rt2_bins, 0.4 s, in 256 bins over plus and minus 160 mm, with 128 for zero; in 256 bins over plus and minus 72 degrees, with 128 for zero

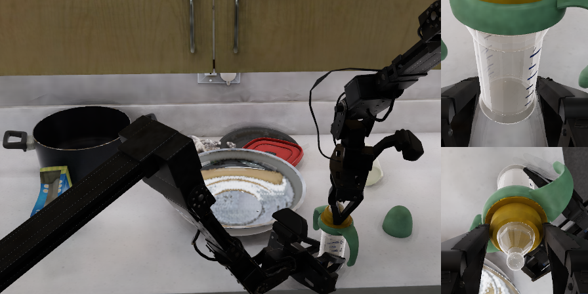R 418 -216 125, 0 -1 -100, -97 24 0, 43. L 418 -212 23, 56 -79 -25, -82 -57 0, 46. Camera -293 24 670, 87 -3 -49, -3 -100 0

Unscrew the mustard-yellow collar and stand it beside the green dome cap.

0 129 127 129 129 129 211 255 129 129 128 128 128 128 255
